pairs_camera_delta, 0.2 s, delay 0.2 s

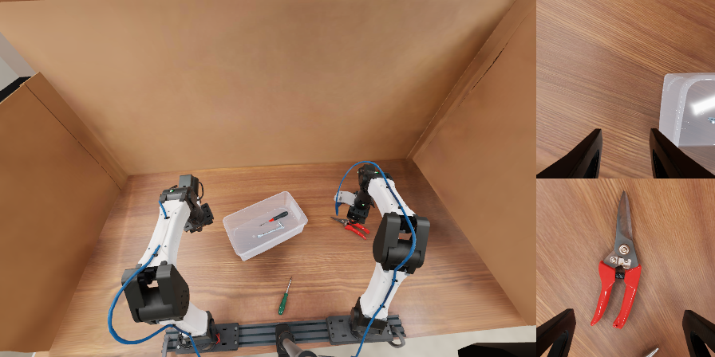R 360 148 898, 4 58 81, 43 -74 51, 77. L -241 173 808, 1 49 87, 88 -41 22, 36. Camera 900, -3 -62 -78

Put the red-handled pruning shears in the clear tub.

R: position x=+3 y=+24 z=+14 rotation rx=-4.2 ry=+0.1 rz=+1.7 grip=+1 | L: position x=+0 y=+0 z=+0 grip=+1
